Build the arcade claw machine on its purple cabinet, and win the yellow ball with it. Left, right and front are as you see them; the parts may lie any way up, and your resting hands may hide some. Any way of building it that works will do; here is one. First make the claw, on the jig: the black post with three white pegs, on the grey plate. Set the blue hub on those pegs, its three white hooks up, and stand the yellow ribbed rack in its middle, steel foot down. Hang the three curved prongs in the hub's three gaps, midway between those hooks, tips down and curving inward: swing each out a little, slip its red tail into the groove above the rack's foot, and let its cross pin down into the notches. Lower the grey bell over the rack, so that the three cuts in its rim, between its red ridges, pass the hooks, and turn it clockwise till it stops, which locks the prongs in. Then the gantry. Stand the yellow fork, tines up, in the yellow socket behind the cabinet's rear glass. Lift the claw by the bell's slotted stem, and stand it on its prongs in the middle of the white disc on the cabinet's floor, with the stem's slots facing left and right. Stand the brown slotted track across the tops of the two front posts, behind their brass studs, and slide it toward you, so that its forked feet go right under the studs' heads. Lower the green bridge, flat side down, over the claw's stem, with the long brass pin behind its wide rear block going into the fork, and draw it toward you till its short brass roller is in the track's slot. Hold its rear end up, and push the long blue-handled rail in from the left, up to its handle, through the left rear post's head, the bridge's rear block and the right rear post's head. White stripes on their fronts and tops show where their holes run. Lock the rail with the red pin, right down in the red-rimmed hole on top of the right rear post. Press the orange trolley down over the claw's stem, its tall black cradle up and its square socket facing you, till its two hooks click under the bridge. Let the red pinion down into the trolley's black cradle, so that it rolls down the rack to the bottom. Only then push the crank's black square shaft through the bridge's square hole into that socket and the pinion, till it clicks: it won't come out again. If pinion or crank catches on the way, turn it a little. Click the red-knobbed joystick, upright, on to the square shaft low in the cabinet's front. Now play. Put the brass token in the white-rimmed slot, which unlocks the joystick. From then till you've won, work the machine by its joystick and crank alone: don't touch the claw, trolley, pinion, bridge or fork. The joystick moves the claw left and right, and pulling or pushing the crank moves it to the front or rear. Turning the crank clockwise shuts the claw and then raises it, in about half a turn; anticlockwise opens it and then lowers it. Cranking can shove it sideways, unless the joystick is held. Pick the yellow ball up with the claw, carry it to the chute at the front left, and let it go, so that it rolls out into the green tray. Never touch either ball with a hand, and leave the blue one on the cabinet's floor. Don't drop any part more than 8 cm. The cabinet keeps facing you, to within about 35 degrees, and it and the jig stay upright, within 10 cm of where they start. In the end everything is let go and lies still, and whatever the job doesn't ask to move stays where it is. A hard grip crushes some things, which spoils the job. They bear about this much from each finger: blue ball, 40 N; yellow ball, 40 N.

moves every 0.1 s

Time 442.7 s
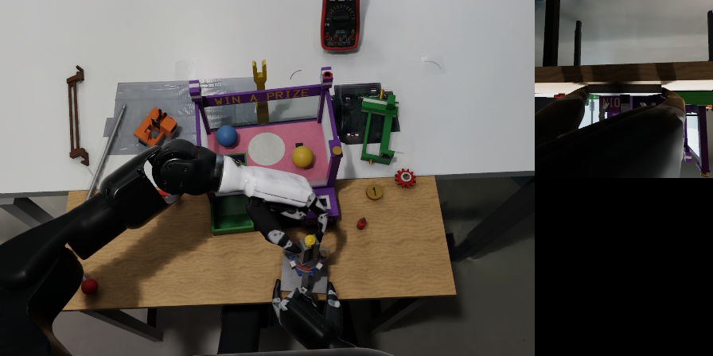C566 R508713290507550586400501508080e589688241 L508675297539557428591488540025e420653283

L501501499500505500490
L501501499499506499490
L500500500500500500490
L500500500500500500490
hold
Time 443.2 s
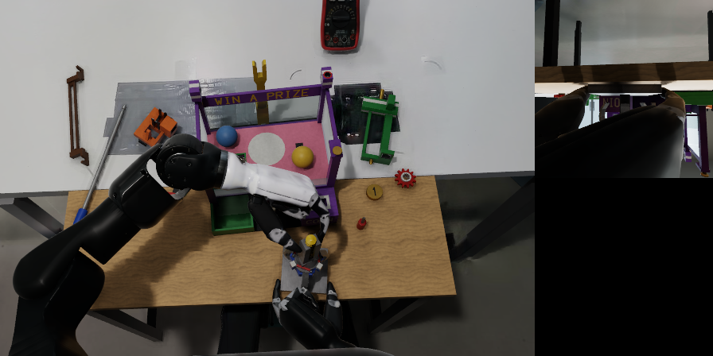C566 R508713290507550586400501508080e589688241 L508675298536557426593489536025e425659281

hold
hold
Le498493503
Le498492503
hold
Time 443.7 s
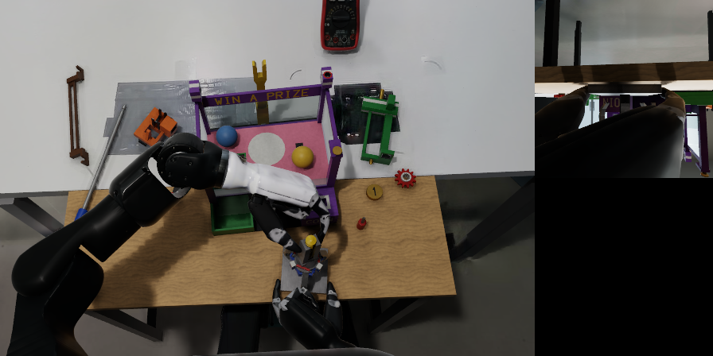C566 R508713290507550586400501508080e589688241 L508675297535557426593489535025e425658282

hold
hold
hold
R500500499500500500519
R499499499500500500519
R499499499500500500516
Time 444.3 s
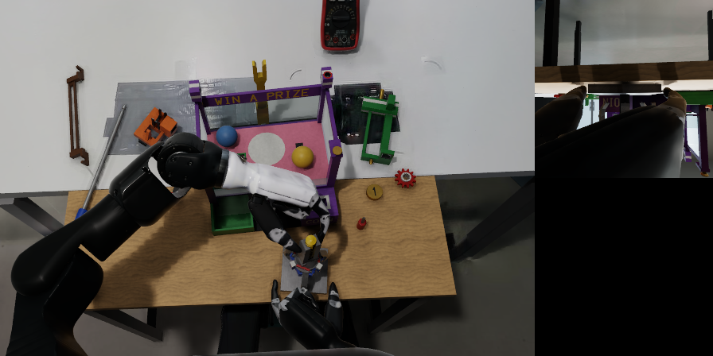C566 R508713290507550586400500508089e589688241 L508675297535557426593489535025e425658282

R500500500500500500505
R501495500
R502490500
R504477497
R506467495
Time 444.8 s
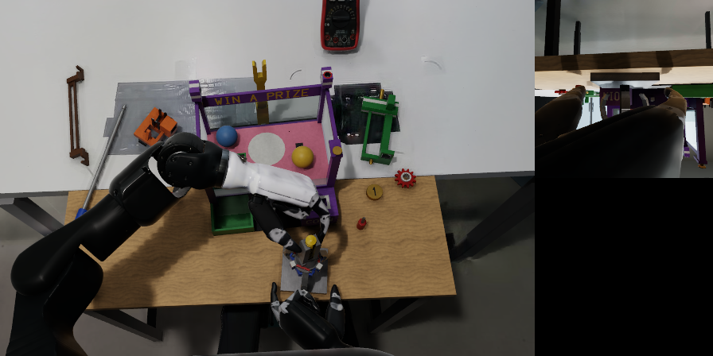C566 R508708288506551586400500507090e590687241 L508675297534557426593489534025e425658282

R504475498
R501489501
R502500502
R502501502
R502500501
hold
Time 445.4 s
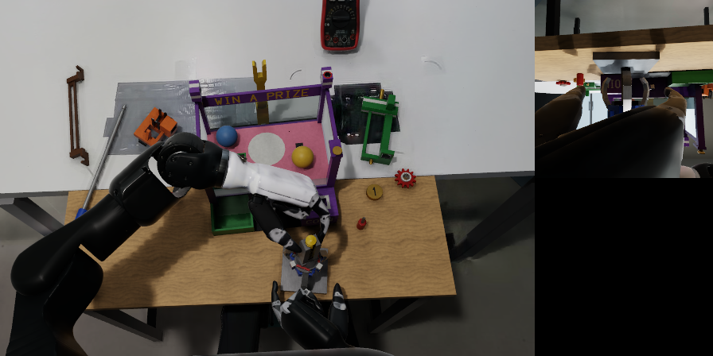C566 R509703287506550586400500507090e590686243 L508675297534557426593489534025e425657282

R502501501
hold
hold
L500500500500500500522
L500500500500500500522
L500500500500500500517
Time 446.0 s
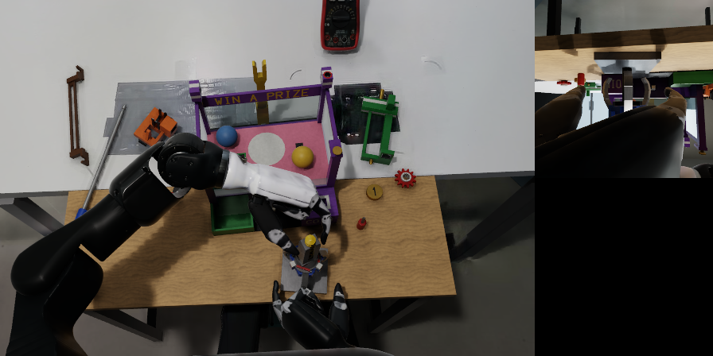C566 R509703288506550586400500507090e590686243 L508675297534557426593489534035e425657282

L500499500500500500505
hold
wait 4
L500499501504495501500
L499499501508491503500
L497497500510489503500
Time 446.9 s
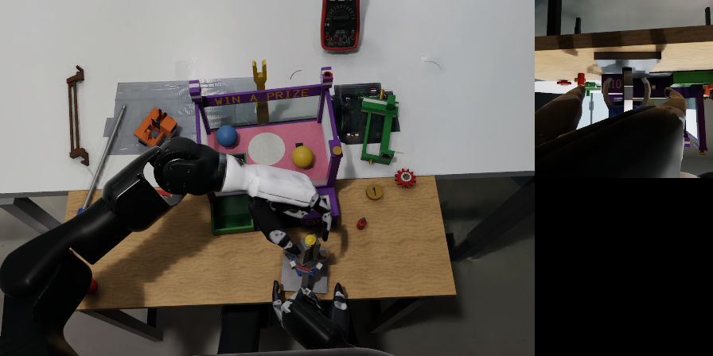C566 R509703288506550586400500507090e590686243 L508675298539563433590489541036e421657281

L497495500510489503500e479503492
L498495499510489503500e483503492
L499493499510489502500
L498496498506494501500
L499498498
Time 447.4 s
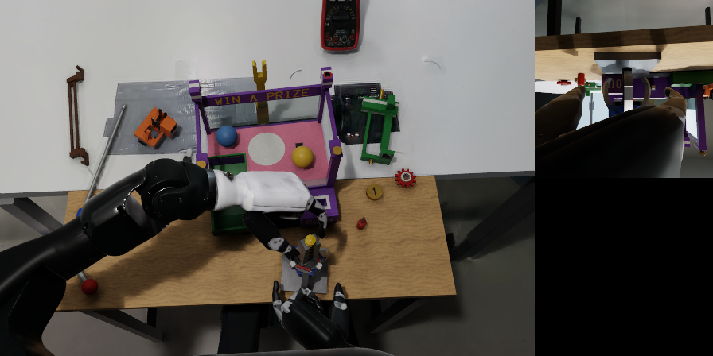C566 R509703288506550586400500507090e590686243 L507673297544574449584487553036e413657278

hold
hold
hold
L500500501501499501461
L501500500501498501461
L500500499501499501480
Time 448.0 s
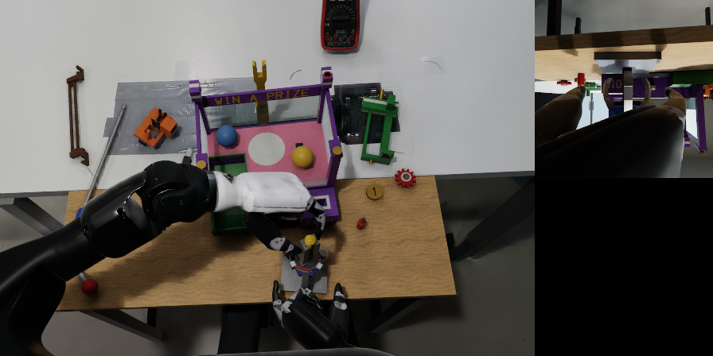C566 R509703288506550586400500507090e590686243 L508673297544574450583487554025e413657278

L500499500500500500480
L500499500500500500480
hold
R496504490496500503500 L499492500
R492509480491499507500 L499483500
R489512469485498513500 L499469500
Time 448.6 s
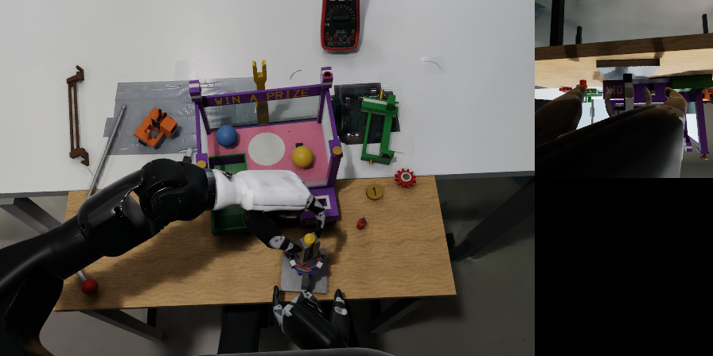C566 R508705284504557582400496507090e591687240 L507670297544574449583488554025e413655279

R487511464481497517500 L500459499
R488506458480498521500 L498456511498498497490
R490502456479499524500 L494458522495496495490
R496496456479501526500 L489472538491489494490
R501490459481504526500 L487481545489484494490
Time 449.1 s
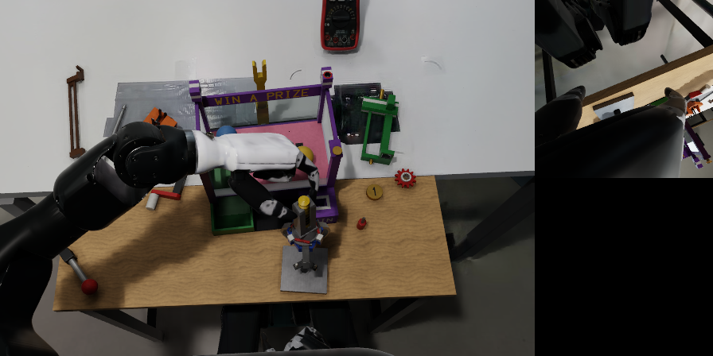C566 R503705265475577558409461512090e595688227 L504653307554566447577488563025e412647281

R510483463483507527500 L486487549489478497490
R517479465484509528500e520489432 L486488549490474499490
R528478475487511525500e522481430 L488488540494475500490
R535480480488513522500 L491489531498479501490
R539481489490513518500 L493490524500482502490
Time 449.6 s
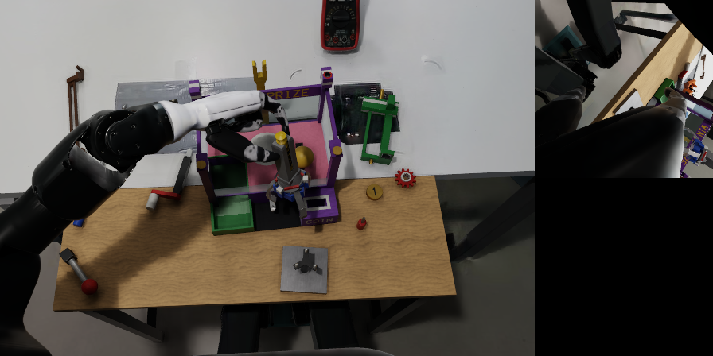C566 R513694254449571548438431537090e606681202 L498650327573559465545497589025e410642281

R540482494491512515500 L494490522500482503490e483431501
R542483502493512512500e519466465 L490492522503483507490e489424500
R543484506493512511500e516466468 L491492520505484508490
R540487507493511510500 L496491516505486506490
R538488509494509509500 L497492515504486506490
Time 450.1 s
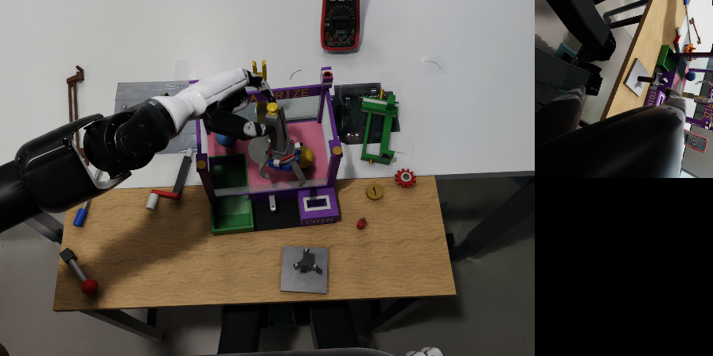C566 R532685257442565549464426557090e615666191 L495648336576564488517498599025e408615281

R537488512495509508500 L495493517504485507490e518450498
R536487512495509507500e509473484 L495493518506484507490
R537486513495510507500e506475480 L498492518507484507490
R537486511494510509500 L499495516506483507490e534462500
R541485513492511510500 L499511516506485508490e534479504
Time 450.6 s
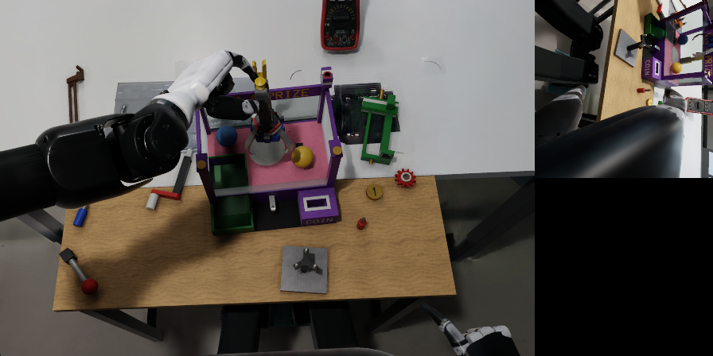C566 R550678265441561553488429569090e621652188 L490647346568572517485491599025e418598281

R545483516492511510500e510464493 L500524515507487507490
R544481516492511510500e508464492 L502534507503493504490
R544482515490512510500 L502537502e515514509
R539483514490511510500 L501530500e513507506
R535484514490509509500e507460505 L500521502
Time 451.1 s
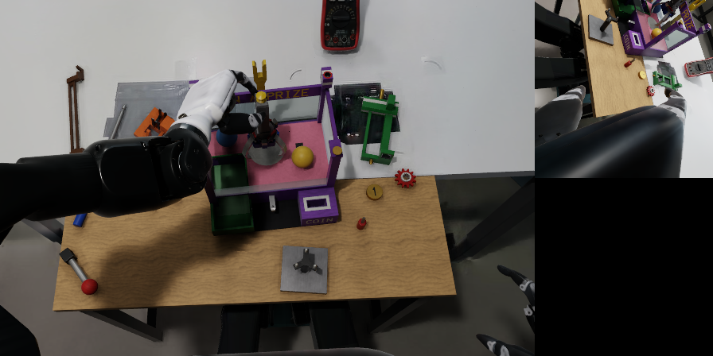C566 R570668275439557555517442580090e625634188 L490662349562574525477487596025e426601285

R528487511490508508500 L501510501
R522489509490507507500 L501504501
R515492506491505506500 L502498501e513487498
R512493505492503505500 L502497501e516483498
R507498502495502502500e501481506 L503495501
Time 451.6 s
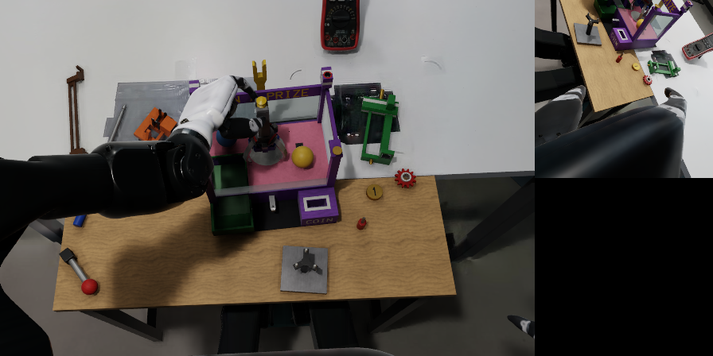C566 R579662280438557553532456584090e627622190 L490664349562574524477487597025e430599285

R503501500e501489505 L502496501
R500502499 L501498501
R501502499
hold
hold
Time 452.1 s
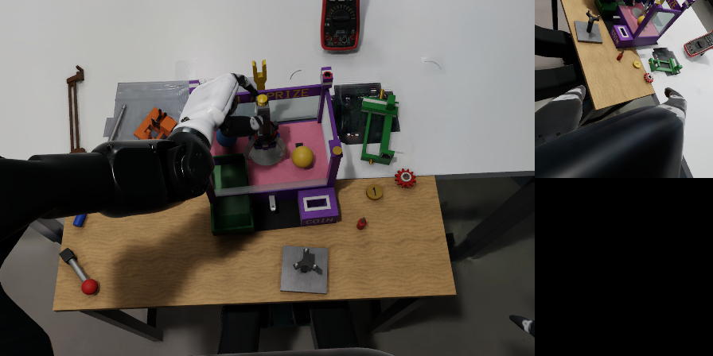C566 R579663279438558553532457585090e627620191 L490663349562574525477486596025e431599285

hold
hold
hold
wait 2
L500502502499500499490
L501504504
